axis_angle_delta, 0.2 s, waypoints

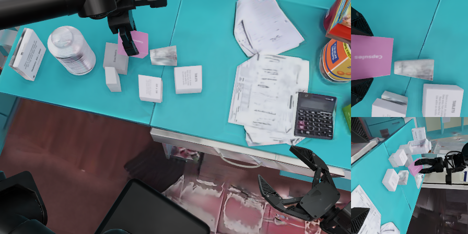R 392 -128 178, 30 90 -31, 95 -31 0, 102. L 497 360 97, 6 -8 -99, -77 -64 1, 70. Camera 210 24 845, 21 13 -97, 54 -84 0

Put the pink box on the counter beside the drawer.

right position: 0.0 0.0 0.0; rotation: -0.26 -0.91 -0.32 0.1; gripper: 10.3
left position: 1.0 -0.7 3.4; rotation: -0.23 -0.74 0.63 3.2; gripper: 6.5
